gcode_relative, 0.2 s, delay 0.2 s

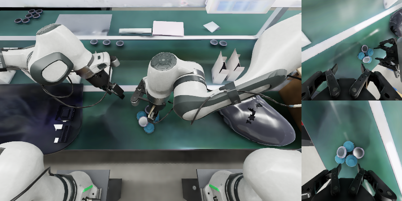R 314 -22 71, -4 4 -100, 91 -40 -5, 63. L 391 160 125, -9 -37 -92, -50 -79 36, 84. Camera 62 3 704, 46 -1 -89, -1 -100 0

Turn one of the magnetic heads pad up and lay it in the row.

T1 G91 G1 X0.7 Y-0.9 Z-8.7 A0.0 B-0.1 C-0.1 S70.3
